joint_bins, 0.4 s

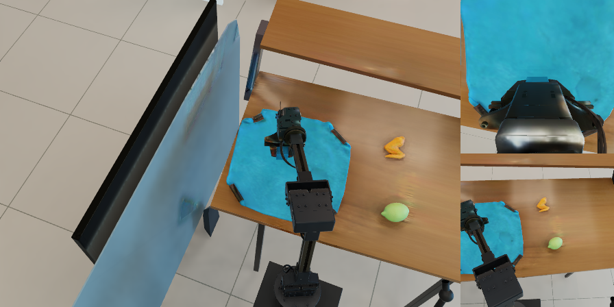R joints 24 10 8 0 73 7, 303 139 71, 1 0 -100, 32 -95 0, 28. Camera -306 29 1107, 46 19 -87, 36 -93 -1

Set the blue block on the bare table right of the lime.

62 127 129 126 131 65 81
